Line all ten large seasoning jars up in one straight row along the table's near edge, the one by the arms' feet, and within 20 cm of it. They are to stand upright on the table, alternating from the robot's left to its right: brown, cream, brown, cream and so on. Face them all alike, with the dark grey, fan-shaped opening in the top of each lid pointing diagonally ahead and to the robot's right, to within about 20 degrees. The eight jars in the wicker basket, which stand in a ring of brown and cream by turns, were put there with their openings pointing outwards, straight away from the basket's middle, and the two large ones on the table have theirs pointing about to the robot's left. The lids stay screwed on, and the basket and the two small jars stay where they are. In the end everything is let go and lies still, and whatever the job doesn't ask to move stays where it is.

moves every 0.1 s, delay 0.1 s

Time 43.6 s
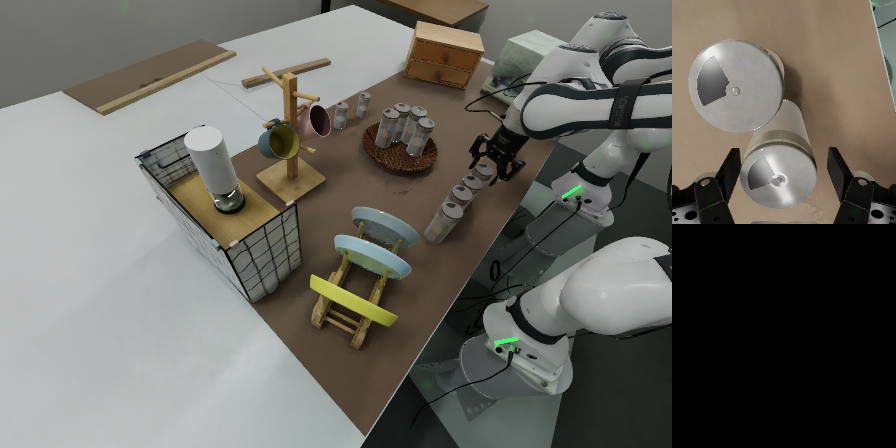C554 R683629464500600500542500409087e788523420 L620629395500600499553499415087e655519290

R498496502 L499494506
R498496502 L499494506
R498496502 L499495505
R499496501 L499496504
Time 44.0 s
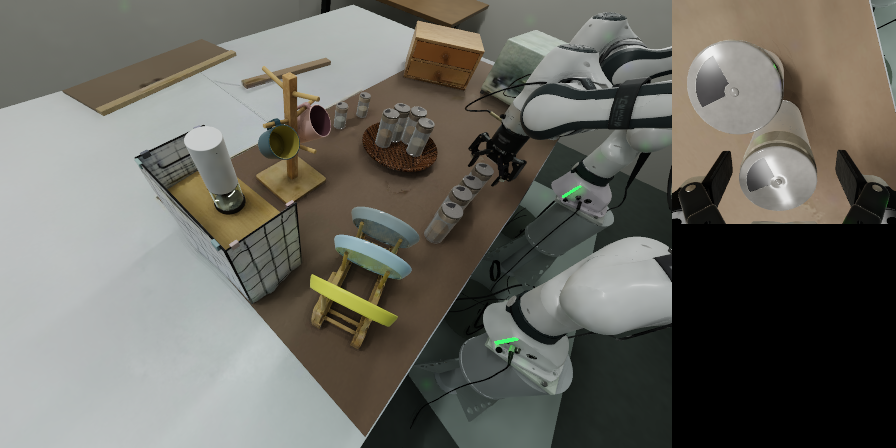C554 R682628464500600500542500409088e788523420 L620628396500600500553500415087e655519290

R499497501 L499498502
hold
hold
R502493501 L500493500
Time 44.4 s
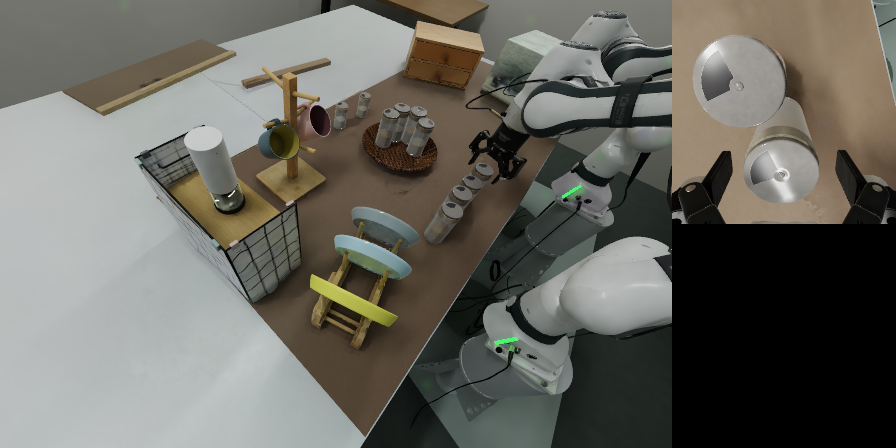C554 R682628464500600500542500409088e788523421 L620627396500600500553501415087e655519290

R502485501 L500485500
R503465505 L495466503
R505447510 L491449504
R514441533 L472451520498497500500
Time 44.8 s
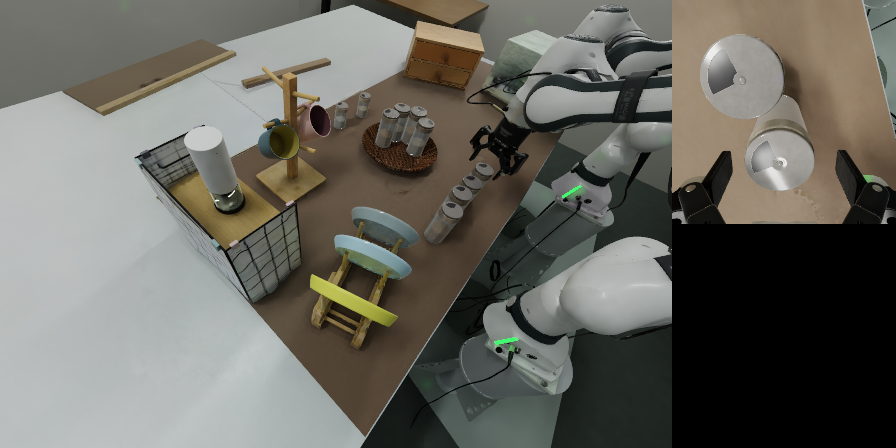C554 R682621464501600499542498409088e788523420 L619621399500600502553501415087e655519290

R522443553 L454461535498494500500
R529453569 L439480547497491500500
R532463576 L432496556495487499500
R532468577 L430505562494485498500
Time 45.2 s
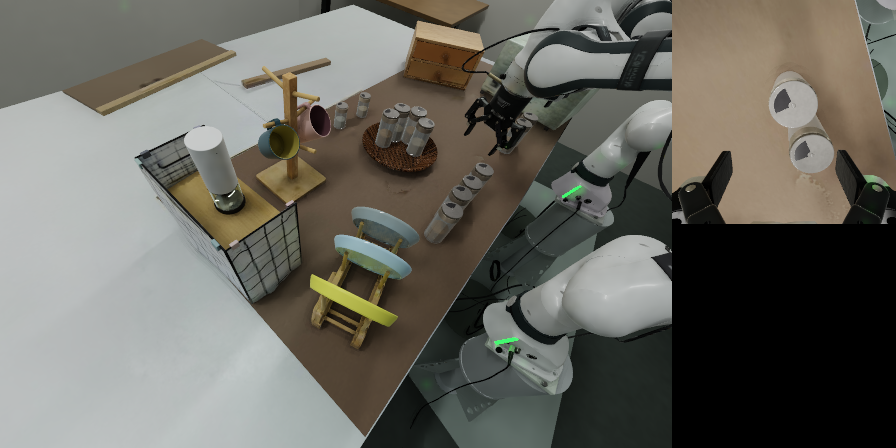C554 R688605482500600500542500409088e789524419 L604608409499600505559505419087e650518298

R530471577 L430508566494483498500
R526473572 L431507568494482498500
R523475568 L431505568495482499500
R517482552 L431504567495482499500
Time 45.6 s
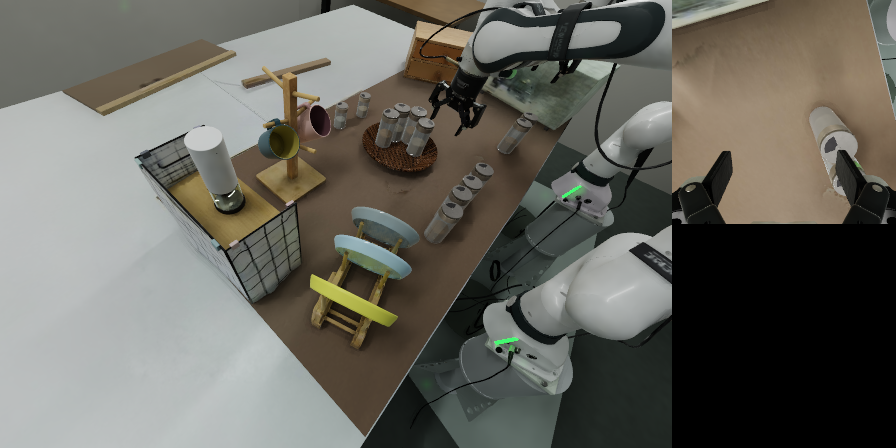C554 R698596505499600501542501409088e786522422 L583609427500600504571503430087e634520318

R511487538 L431503567495482499500
R505493520 L434506564496482499500
R501496509 L438510561496482500500
R501498503 L453515547496486500500
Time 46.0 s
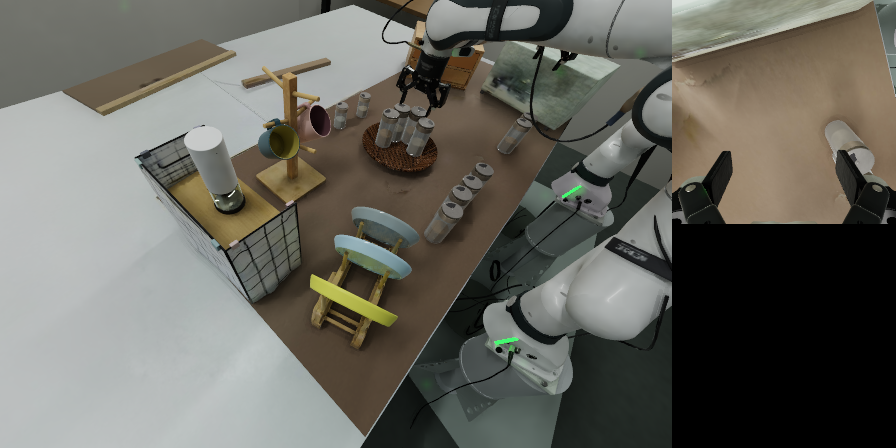C554 R700593514500600500542500409088e783521426 L564609444501600503581502442087e619529335

L468518535496489500500
L484514522496492501500
L494508513496495501500
L499502506496496502500
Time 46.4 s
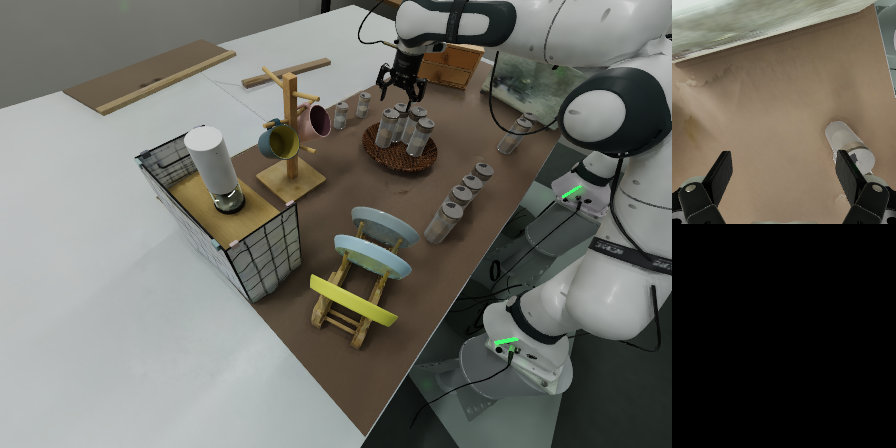C554 R701593515500600500542500409088e782520427 L555614453502600503585500448087e611537344

L501500503496497502500
L501500501496497502500
L501502500496498502500
L501503501497498502500
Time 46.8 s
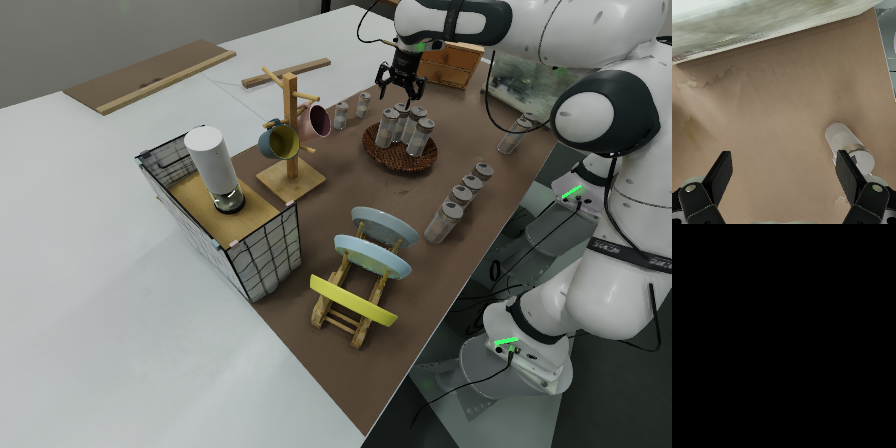C554 R701593515500600500543500410088e783520427 L555613453501600501586499449087e610539346

L501504501
L500503500
hold
hold
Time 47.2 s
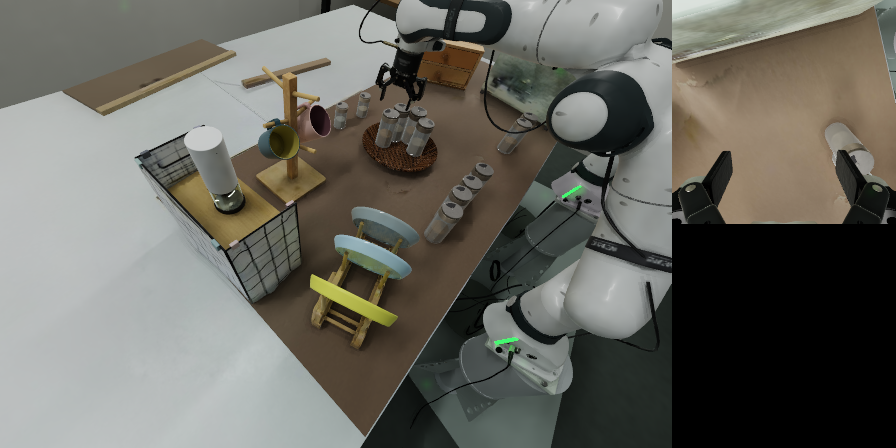C554 R701593515500600500543500410088e783520427 L556614453500600500587500450087e610540347

L500498499
hold
hold
hold
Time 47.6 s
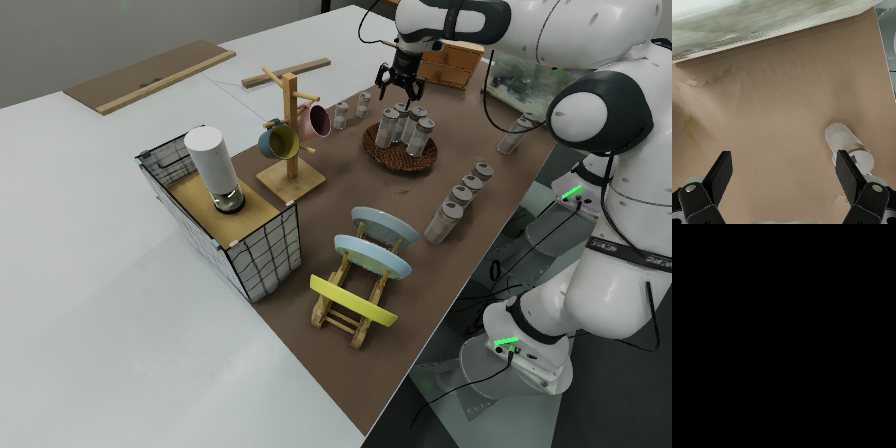C554 R701593515500600500543500410088e783520427 L556613454500600500587500450087e610540347

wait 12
L500505498
L500511498
L500524499
L499536500
L497536502
L496533503
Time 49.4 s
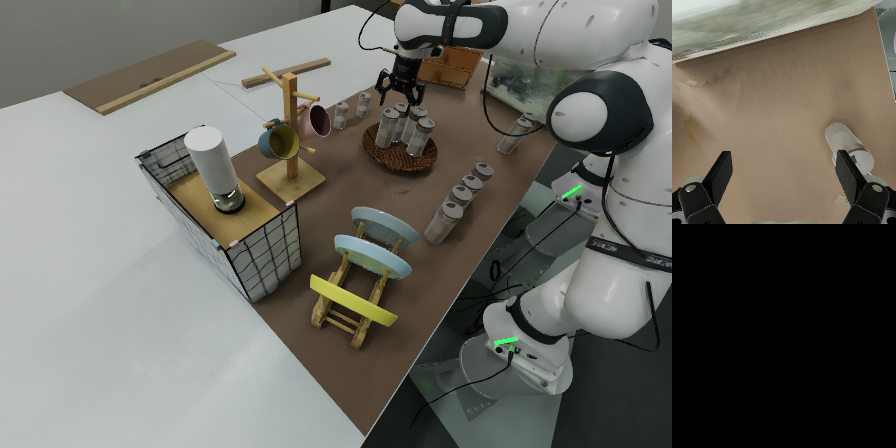C554 R701593515500600500543500410088e783520427 L557620452501600498587498450087e610540347

L495522504
L494513505
L494507505
L494505506
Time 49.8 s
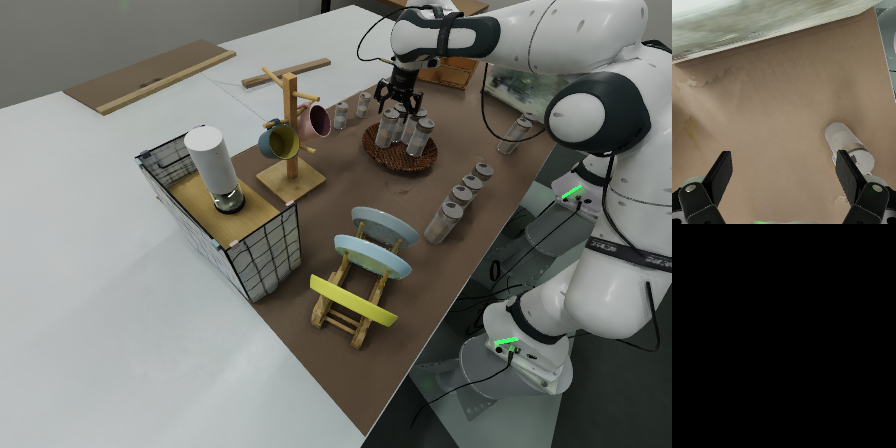C554 R701593515500600500543500410088e783520427 L557624452501600498587498450087e610540347

L494505506502500501460
L494505505502500501460
L495506504502500501460
L496505503501500501460
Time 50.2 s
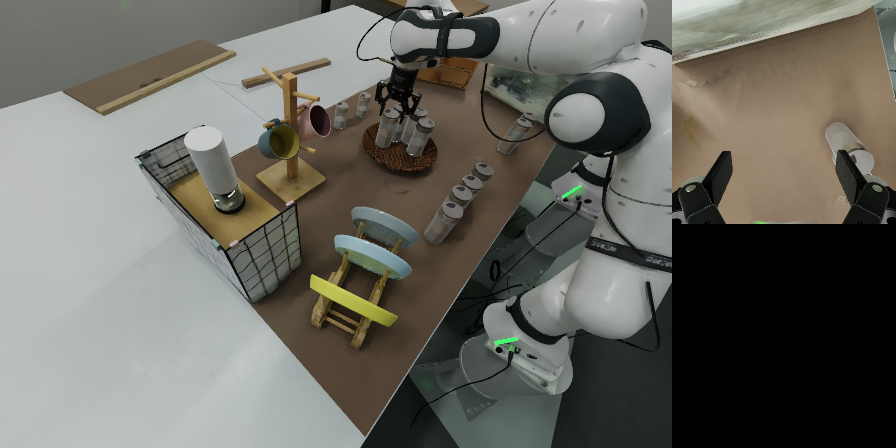C554 R701593515500600500543500409088e783520427 L556625453500600500587499450057e610540347

L498504502500500500460
L499504502500500500460
L499504502500500500460
L499504502
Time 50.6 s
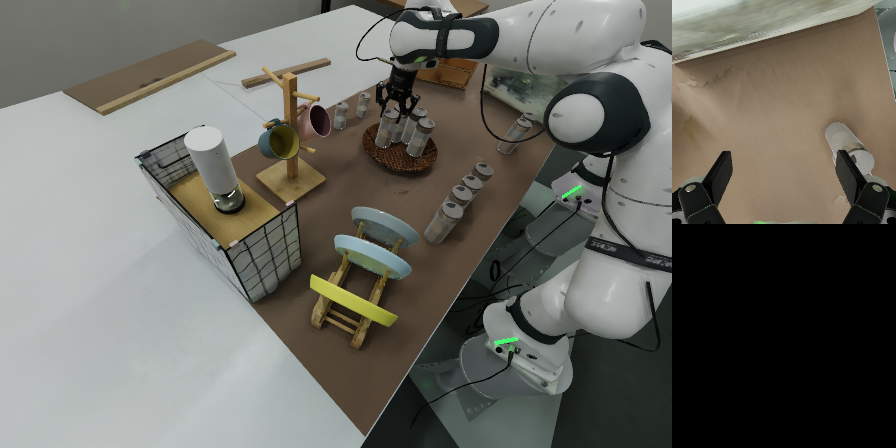C554 R701593515500600500543500409088e783520427 L556625453500600500587499450057e610539347

L499504502
L499504502
L499504502
L499495501
L499485500
L504466490500501500490
L509447479
L522447452500508500490
L535452427500515500490
L555467413499523499490
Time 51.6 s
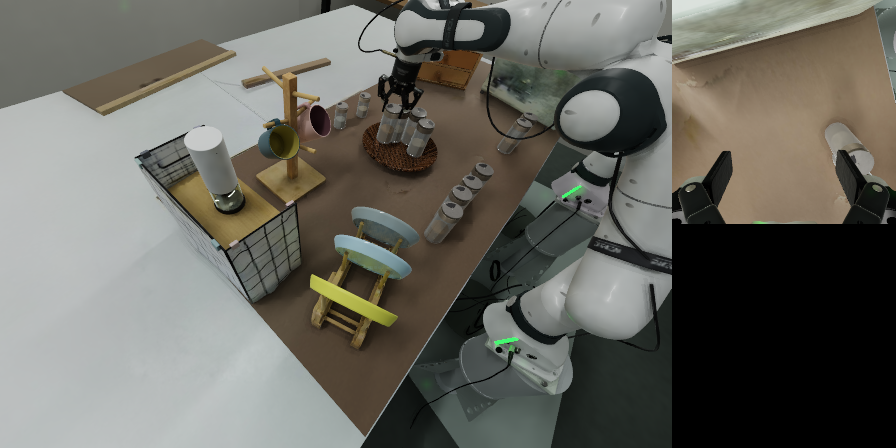C554 R701593515500600500543500409088e783520427 L557616447499600500584501445057e614534341

L570480409500528499490
L587489426501531499490
L598495443501532500490
L606497463502533500490
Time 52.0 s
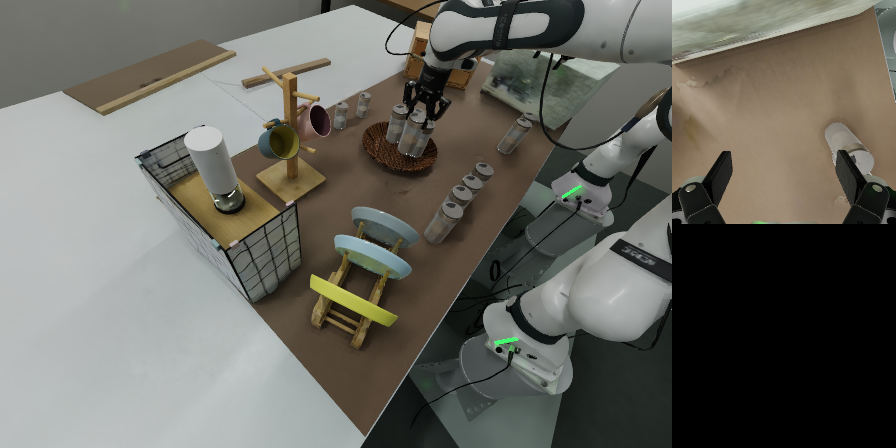C554 R701593515500600500543500409088e783520427 L578613428501600498564498423057e627522325

L609497478502533500490
L607497482502532500490
L603497482502532500490
L591501468503525500490
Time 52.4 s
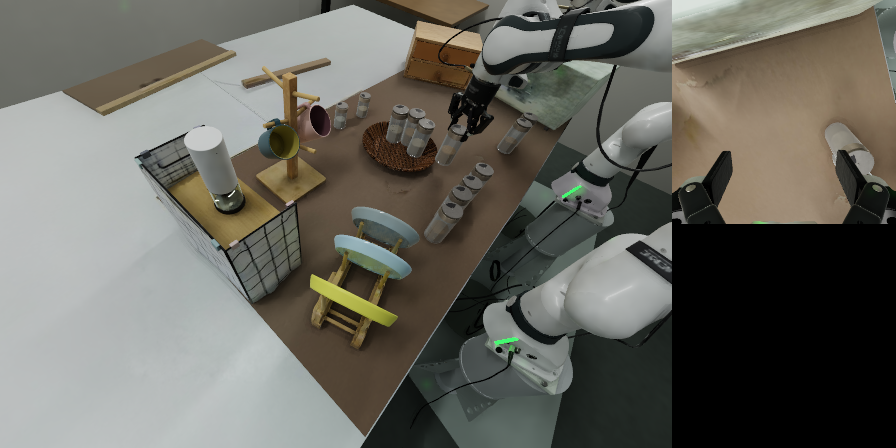C554 R701593515500600500543500409088e783520427 L611616425500600497535497406057e640518314

L581505455503519500490
L553513453503512500490
L529519456503506500490
L510517469503503499490
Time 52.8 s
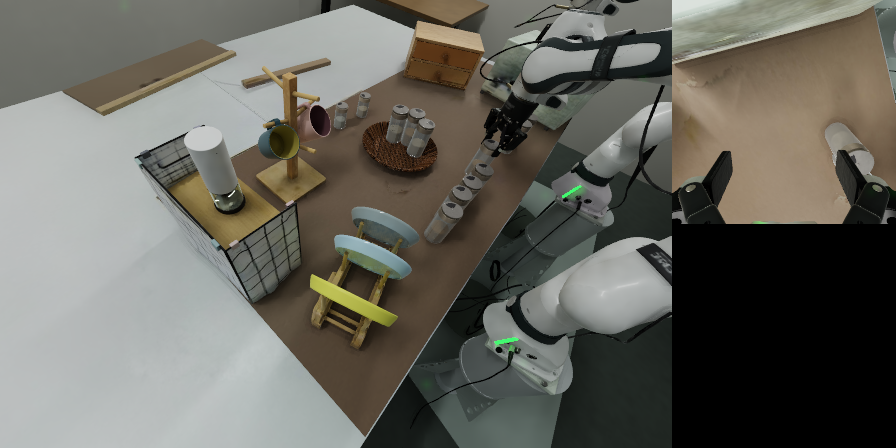C554 R701593515500600500543500409088e783520427 L632622414499600497519497402057e648517305

L501513480503501499490
L500505490503501499490
L501500495503500498490
L500500500500500500490
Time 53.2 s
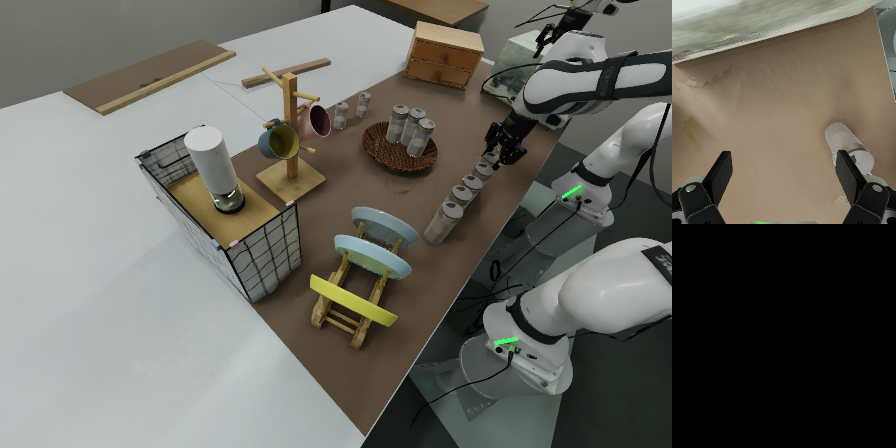C554 R701593515500600500543500409088e783520427 L632627411499600498519498402057e650517302

hold
hold
hold
L500500499500500500531
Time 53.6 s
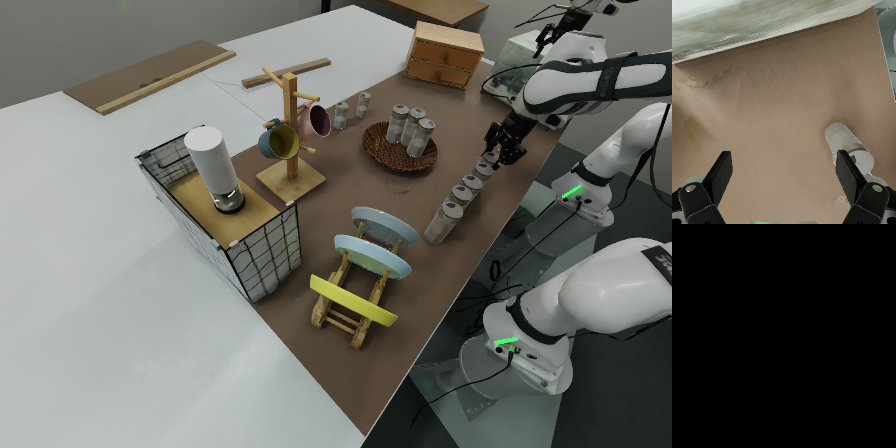C554 R701593515500600500543500409088e783520427 L632627411498600498519498402057e650517302

L500500499500500500531
L500500499500500500531
L500499500500500500523
L500498501500500500512
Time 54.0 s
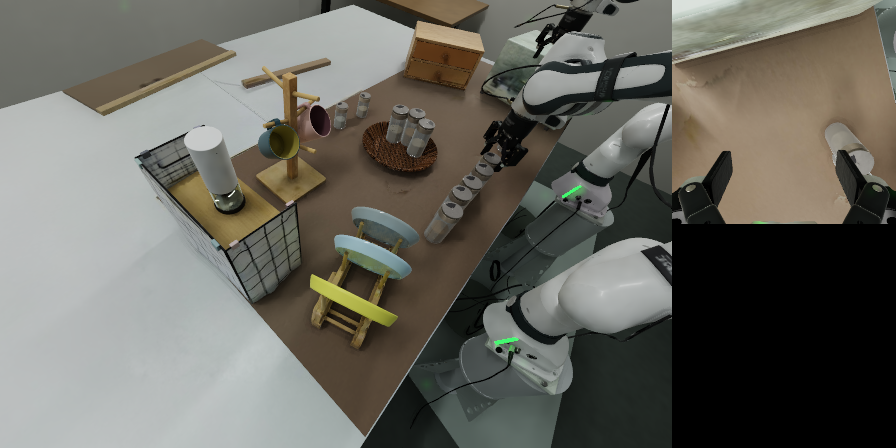C554 R701593515500600500543500409088e783520427 L632627410499600498519498402087e650517302

L500498501
L500498501
L500498501
L500498501
L500498501
L500498501
L500498501
L500490500
L500483500
L498467500
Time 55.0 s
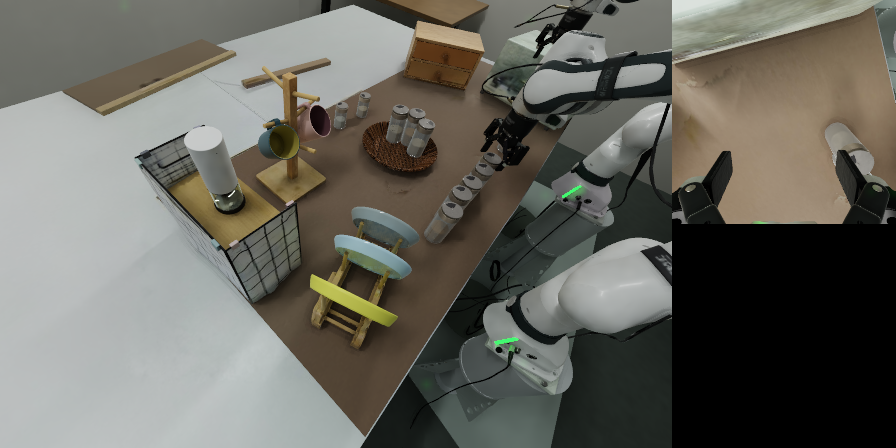C554 R701593515500600500543500409088e783520427 L632626412498600499519499402087e650517301

L496453499499498500500
L482454507499488500500
L469460515499477499500
L458476522499459499500
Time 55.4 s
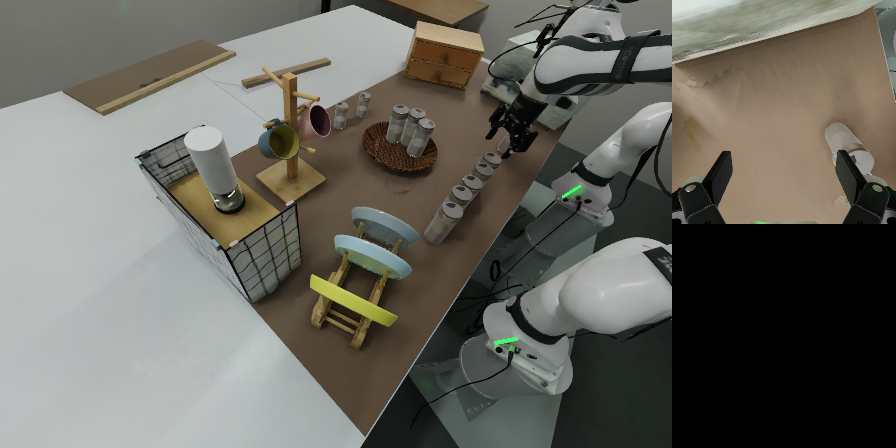C554 R701593515500600500543500409088e783520427 L628613414498600500527500404087e650517301

L454489528499446498500
L453499533498437497500
L454503536498433496500
L455503538498431496500
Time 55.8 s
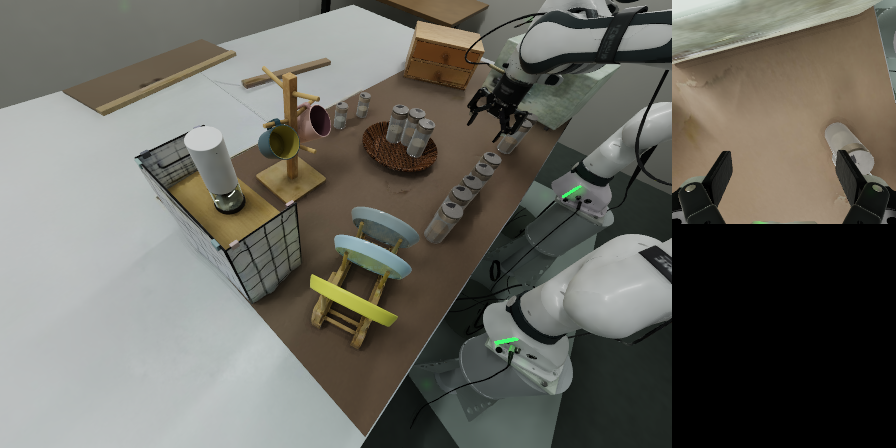C554 R701593515500600500543500409088e783520427 L613609422498600501576502435087e645518308

L455502538498430497500
L456502538499430497500
L456502538499430497500
L455504538499432497500
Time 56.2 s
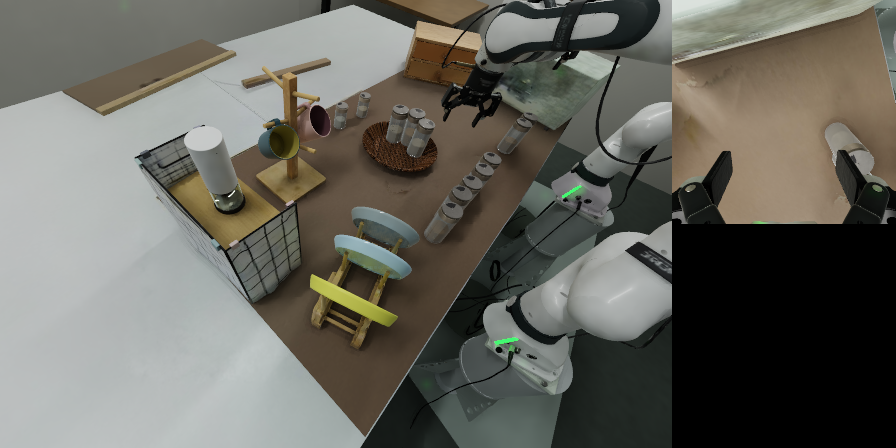C554 R701593515500600500543500409088e783520427 L598609433499600502600501502087e635520319

L454507538498434498500
L464511531498448498500
L474515525498461498500
L488513516498476498500
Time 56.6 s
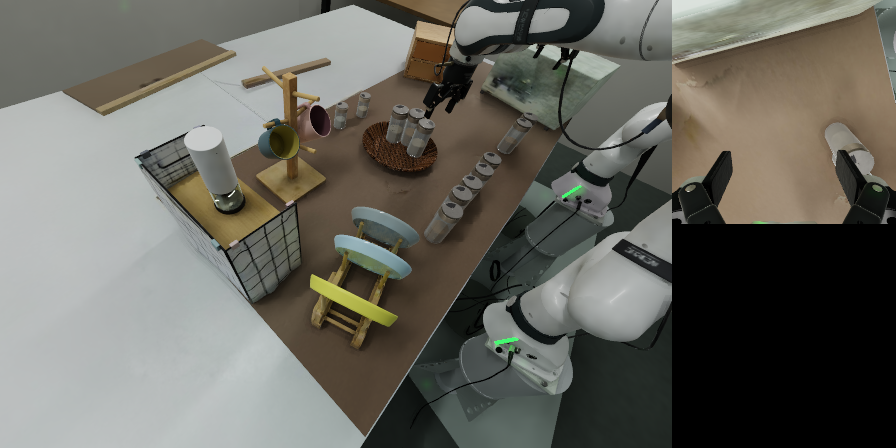C554 R701593515500600500543500409088e783520427 L586612442499600502583500556087e627523328

L496508509498487498500
L501502505498494499500
L502499502499497500500
L503499501
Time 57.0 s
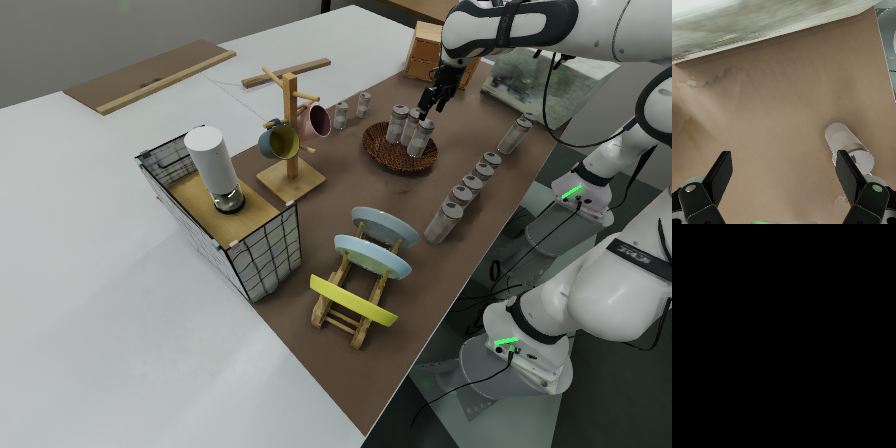C554 R701593515500600500543500409088e783520427 L584613444500600502577499564087e624525331

L503500500
L502501499
hold
hold
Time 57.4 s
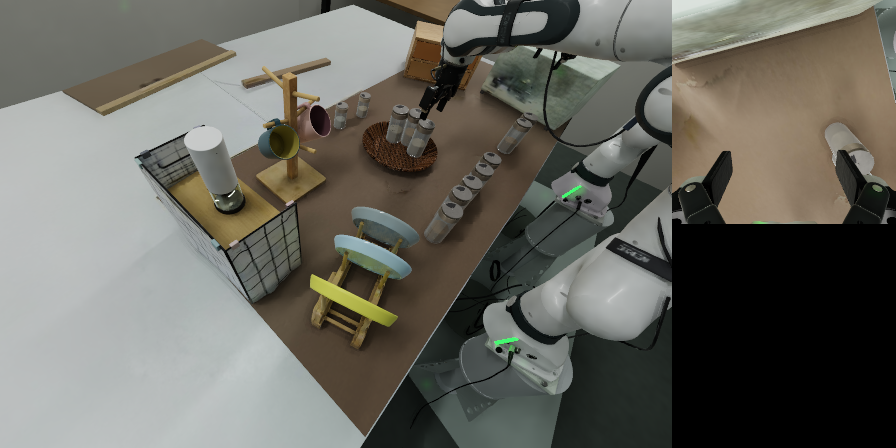C554 R701593515500600500543500409088e783520427 L585613444500600501576500565087e624525332

hold
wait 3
L500506501
L500511501
L499524502499500499500
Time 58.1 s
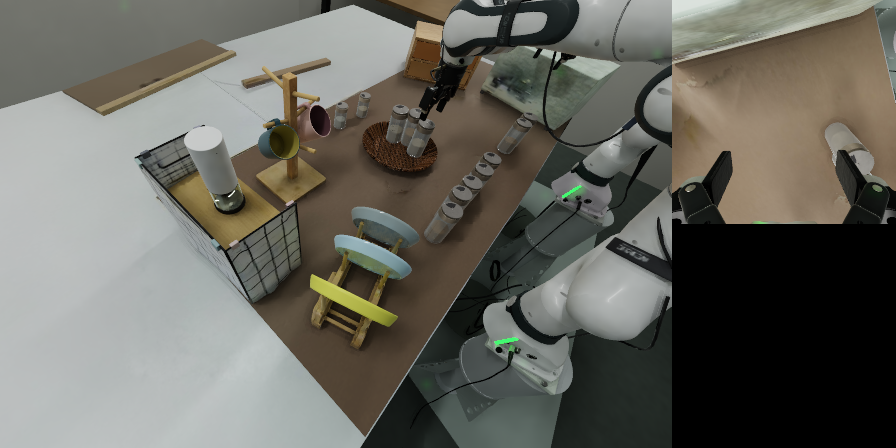C554 R701593515500600500543500409088e783520427 L585614444500600500576500565087e623526332

L499534502
L498535503
L499531503
L499520502
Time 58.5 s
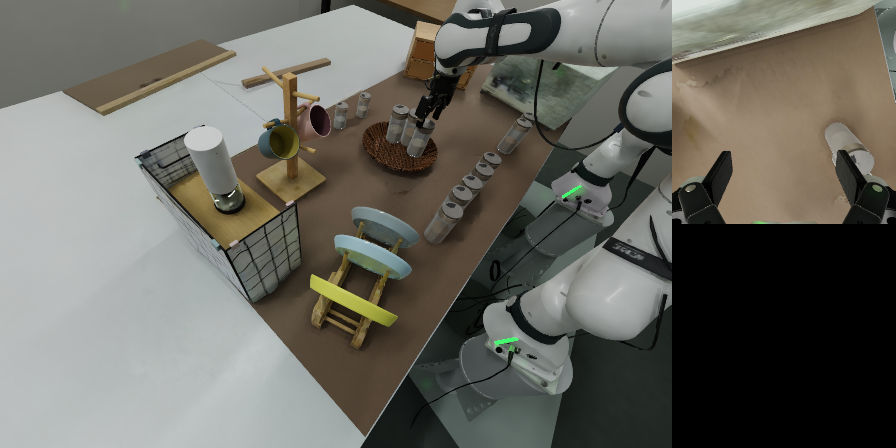C554 R701593515500600500543500409088e783520427 L584623444502600498576500565087e622527335

L500509501
L500503500
hold
L500500500502500502460
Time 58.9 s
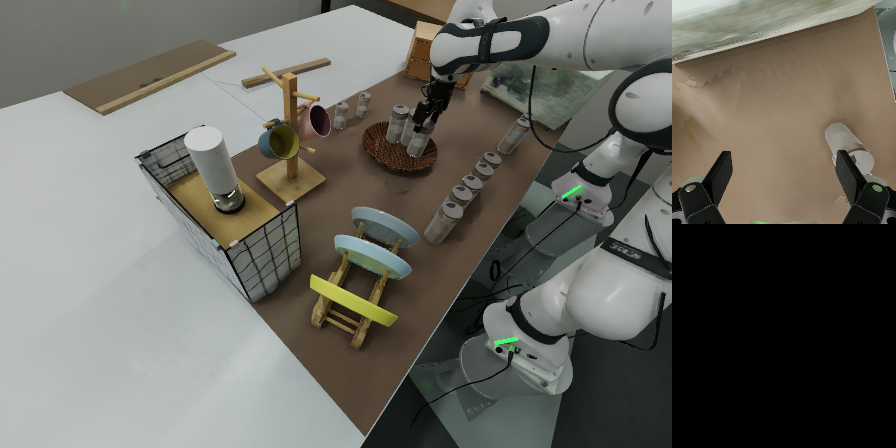C554 R701593515500600500543500409088e783520427 L584626444502600497576500565087e621528336

L499500500502500502460
L500500499502500501460
L500500497501500501460
L501499496501500501460
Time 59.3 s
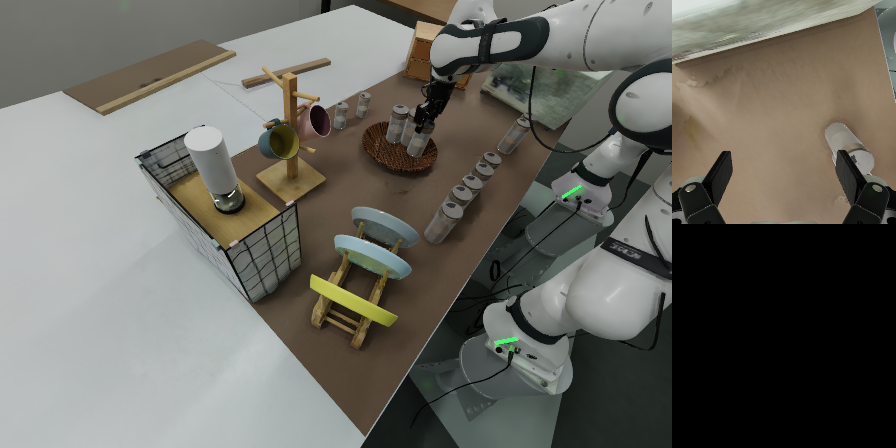C554 R701593515500600500543500409088e783520427 L584626445501600499576500565057e621528336

L501500497500500500460
L501500497500499500460
L500500498
hold
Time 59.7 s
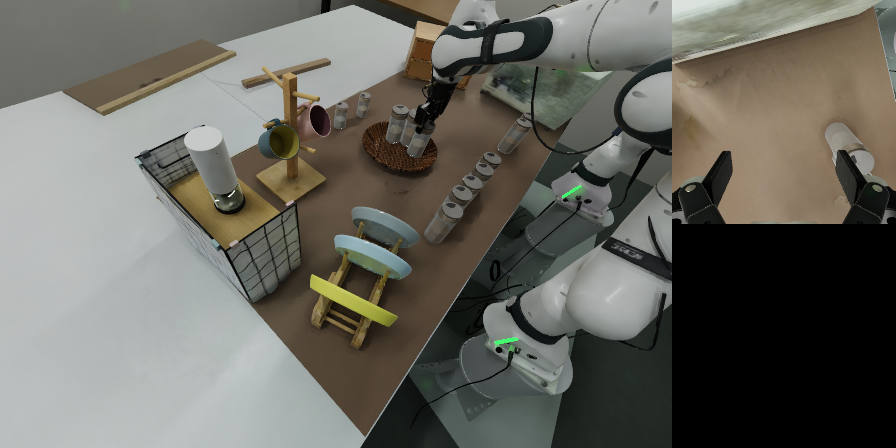C554 R701593515500600500542500409088e783520427 L584626444500600499576500565057e621528335

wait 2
L501490499
L501480499
L510463497500499499490
L519446495500497499490
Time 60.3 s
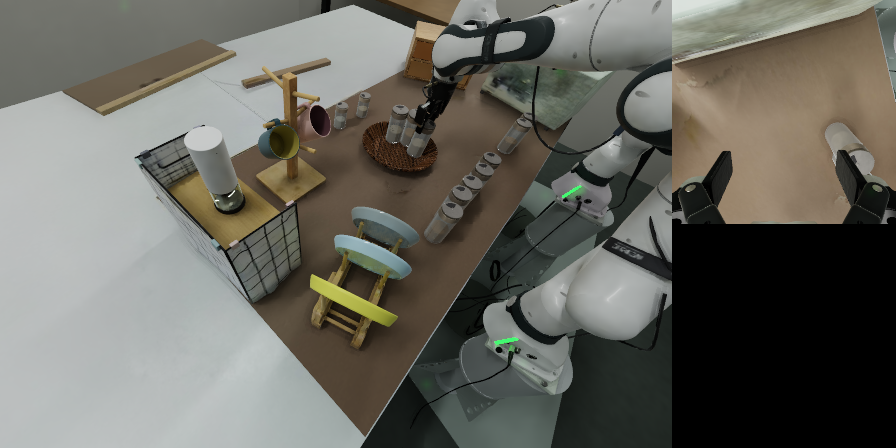C554 R701593515500600500543500409088e783520427 L584624444500600499575500566057e623526333

L541450492500483499490
L560461490500470499490
L573479489500456499490
L558491490499464498490
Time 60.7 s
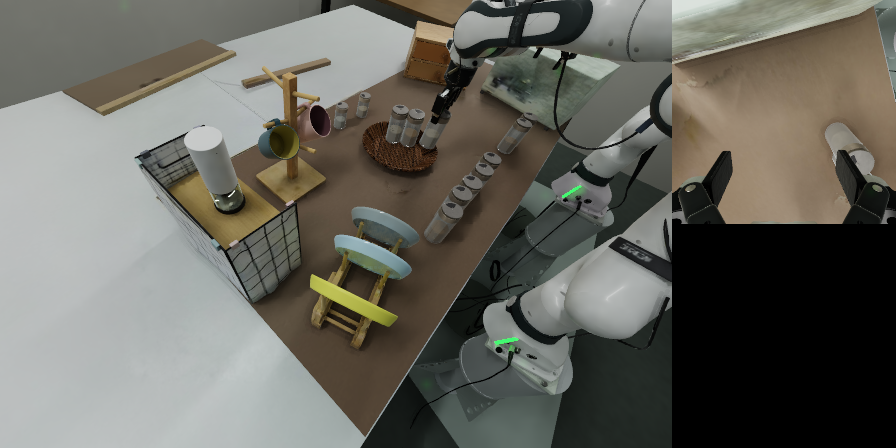C554 R701593515500600500543500409088e783520427 L597613442500600500556500583057e629523329

L556497489500458498490
L536498493501467499490
L543498494501459499490
L535496497502468499490
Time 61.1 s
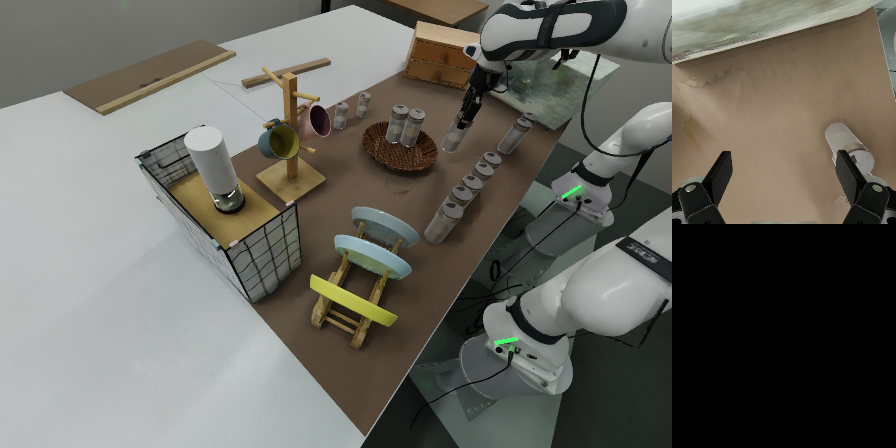C554 R701593515500600500542500409088e783520427 L611614439500600498520502598057e634521325

L546496497502460499490
L537494499502469500490
L547496493502459500490
L554497488503451500490
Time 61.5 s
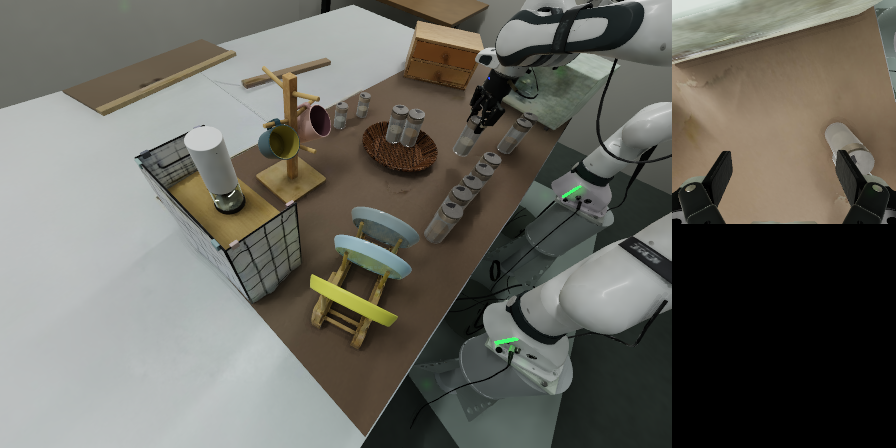C554 R701593515500600500542500409088e783520427 L623615437500600498483502598057e638520321

L545496489503460500490
L547499479503466500490
L547502471502470500490
L538513468502479500490
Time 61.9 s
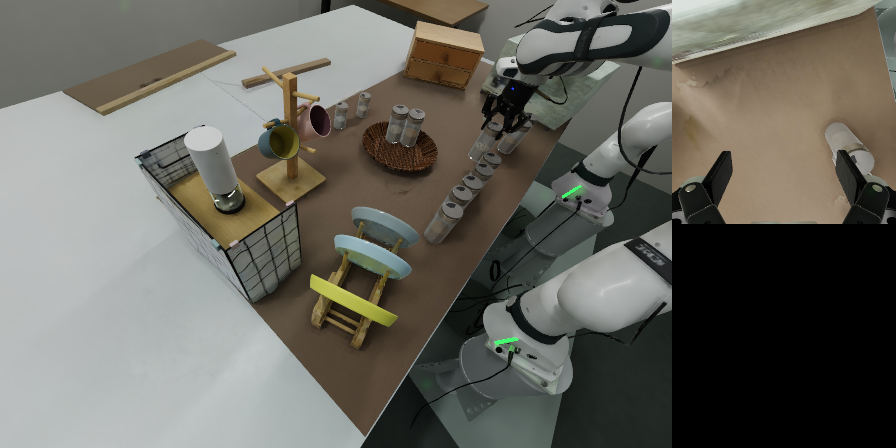C554 R701593515500600500542500409088e783520427 L637617431501600498445502584057e643519316

L528522469502488500490
L513522478503494500490
L504518487503497500490
L501510497503499500490
